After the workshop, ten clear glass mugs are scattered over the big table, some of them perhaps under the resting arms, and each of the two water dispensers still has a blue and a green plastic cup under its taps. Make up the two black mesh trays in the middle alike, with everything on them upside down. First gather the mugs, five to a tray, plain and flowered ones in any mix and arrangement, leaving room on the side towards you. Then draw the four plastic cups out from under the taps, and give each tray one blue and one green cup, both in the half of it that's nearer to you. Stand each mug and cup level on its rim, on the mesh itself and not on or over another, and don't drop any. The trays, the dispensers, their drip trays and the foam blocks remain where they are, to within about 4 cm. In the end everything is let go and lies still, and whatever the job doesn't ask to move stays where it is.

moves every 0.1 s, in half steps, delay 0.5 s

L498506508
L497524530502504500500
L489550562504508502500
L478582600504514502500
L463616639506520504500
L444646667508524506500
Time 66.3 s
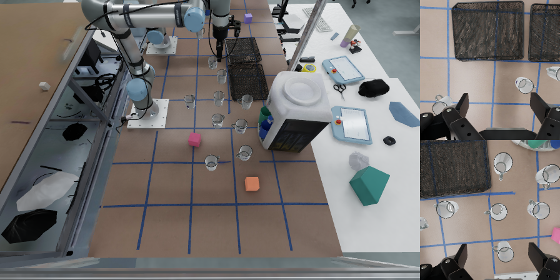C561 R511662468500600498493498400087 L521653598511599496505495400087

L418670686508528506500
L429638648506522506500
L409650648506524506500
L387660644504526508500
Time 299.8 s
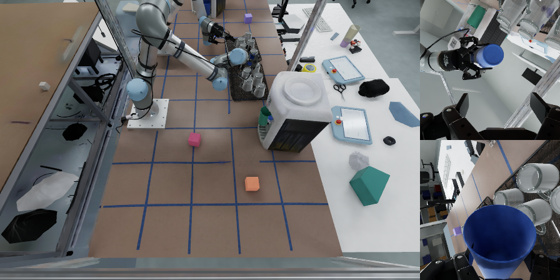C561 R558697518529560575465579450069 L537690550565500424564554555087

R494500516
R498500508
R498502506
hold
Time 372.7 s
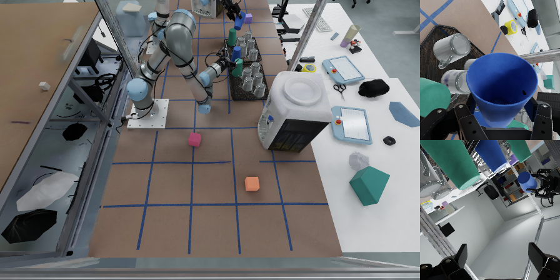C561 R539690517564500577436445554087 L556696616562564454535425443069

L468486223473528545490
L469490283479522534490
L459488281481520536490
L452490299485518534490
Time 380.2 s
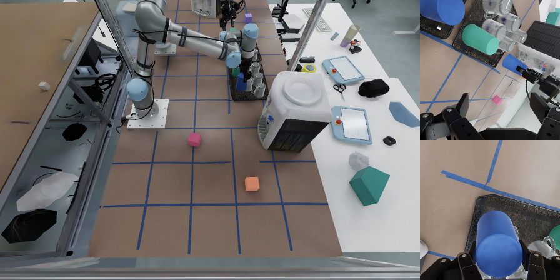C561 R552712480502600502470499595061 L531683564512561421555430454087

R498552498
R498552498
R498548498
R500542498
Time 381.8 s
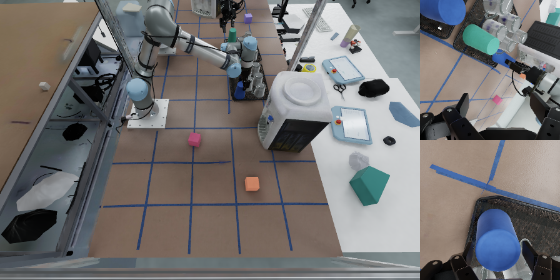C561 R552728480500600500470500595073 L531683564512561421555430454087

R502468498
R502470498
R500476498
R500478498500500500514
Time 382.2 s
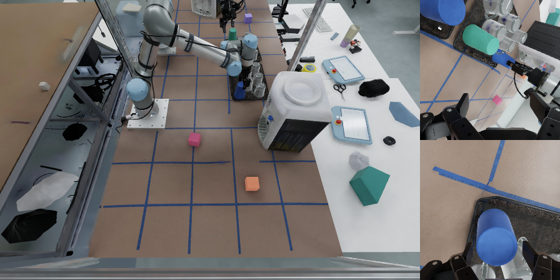C561 R552724480500600500470500595074 L531683564512561421555430454087

R500480498500500500514
R500480498500500500514
R502480498500500498514
R502482498
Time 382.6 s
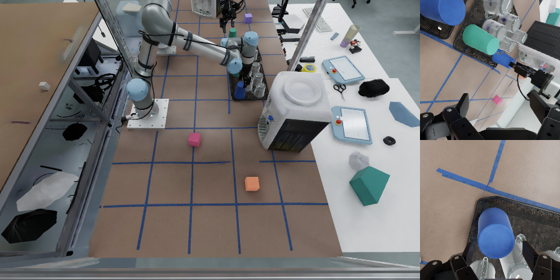C561 R552721480500600500470500595074 L531683564512561421555430454087

R502484498
R502484498
R502486498
R500486498
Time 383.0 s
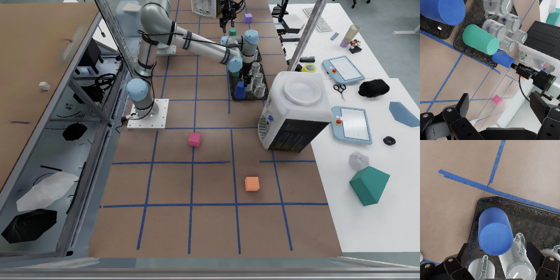C561 R552719480499600500470500595085 L531683564512561421555430454087

R500488498
R500488498
R502488498
R502488498
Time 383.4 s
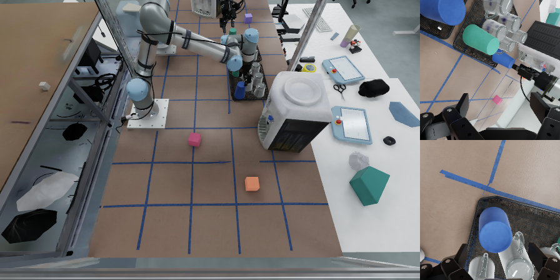C561 R552717480500600500470500595087 L531683564512561421555430454087

R502488498
R502488498
R500488498
R500488498
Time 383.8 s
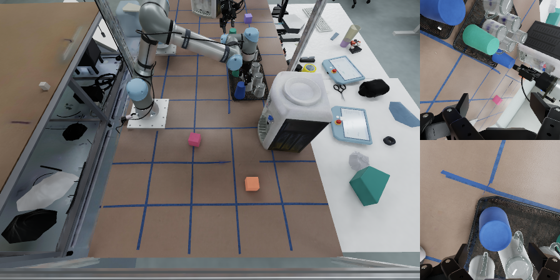C561 R552716480500600500470500595087 L531683564512561421555430454087

R500490498
R500492498
R502494498
R502496498
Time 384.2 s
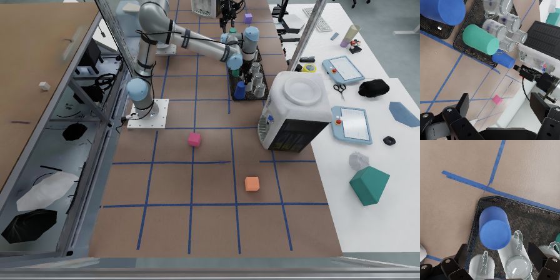C561 R552715480500600500470500595087 L531683564512561421555430454087

R502496498
hold
hold
hold
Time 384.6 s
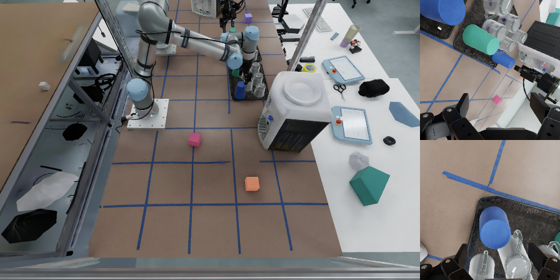C561 R552714480500600500470500595087 L531683564512561421555430454087

hold
hold
hold
hold
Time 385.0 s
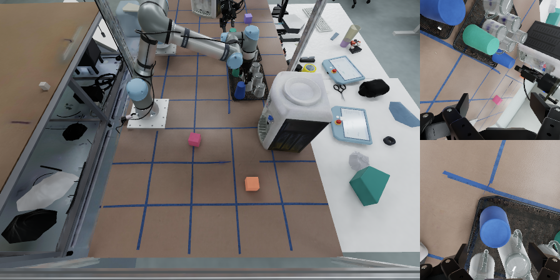C561 R552714480500600500470500595087 L531683564512561421555430454087

hold
hold
hold
hold
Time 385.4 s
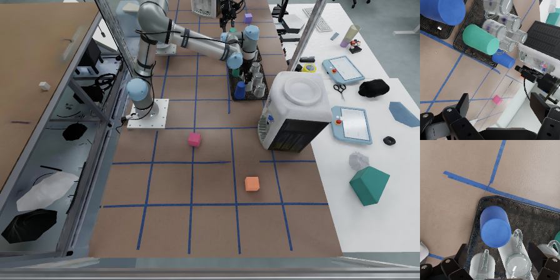C561 R552714479500600500470500595087 L531683564512561421555430454087

hold
hold
hold
hold
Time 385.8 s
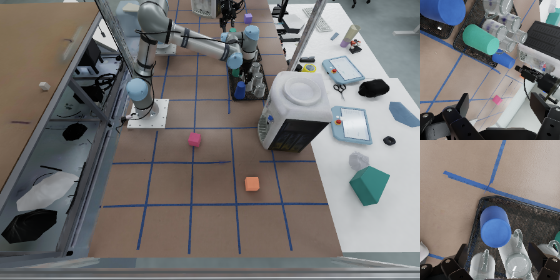C561 R552714479500600500470500595087 L531683564512561421555430454087

done
